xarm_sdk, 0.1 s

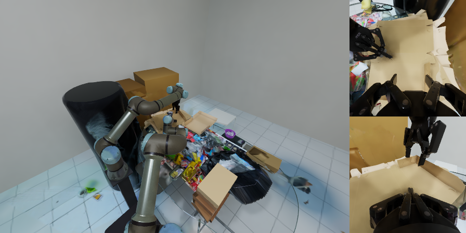R 676 415 84, 62 47 -62, 60 -80 0, 0. L 779 476 129, -21 2 -98, 36 93 -5, 85. Camera -87 -413 933, 57 59 -57, 72 -70 0
right.set_servo_cartesian([676.3, 415.3, 84.2, -179.7, -51.6, 36.9])
right.set_gripper_position(4)
left.set_servo_cartesian([779.4, 476.0, 129.0, -176.8, -11.9, 158.5])
left.set_gripper_position(820)

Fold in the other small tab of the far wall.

right.set_servo_cartesian([675.6, 414.8, 79.3, -179.7, -50.9, 36.9])
right.set_gripper_position(0)
left.set_servo_cartesian([778.9, 464.3, 131.4, -177.1, -11.3, 163.6])
left.set_gripper_position(818)
